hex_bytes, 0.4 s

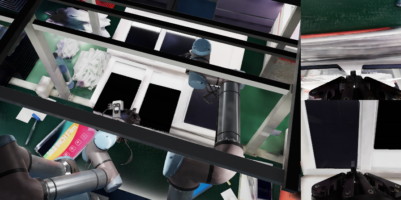R 237 1273 772, 10 99 10, -95 7 29, 1. L -79 1291 610, 33 63 71, -91 0 42, 1. Camera 1493, 0 89 46, 100 0 0

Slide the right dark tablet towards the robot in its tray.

7626C586C7E274E80EFFF7E38017F88027ED7F6FFF
